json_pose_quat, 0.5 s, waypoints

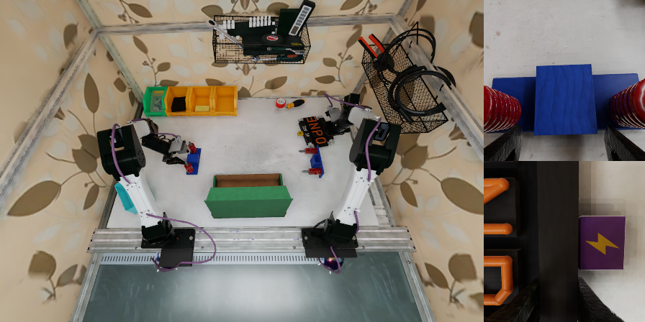R 490 -405 28, 34 6 -94, 17 -99 0, 24. L 357 288 38, -2 -67 -75, -100 7 -3, 59. Camera -114 -4 840, 49 3 -87, 0 -100 -4
{"right": {"position": [0.490, -0.405, 0.028], "rotation": [0.016, -0.981, -0.082, -0.172], "gripper": 0.024}, "left": {"position": [0.357, 0.288, 0.038], "rotation": [0.250, 0.634, -0.687, 0.254], "gripper": 0.059}}

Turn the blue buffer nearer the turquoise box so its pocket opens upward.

{"right": {"gripper": 0.000}, "left": {"position": [0.355, 0.277, 0.027], "rotation": [0.269, 0.643, -0.666, 0.267], "gripper": 0.060}}
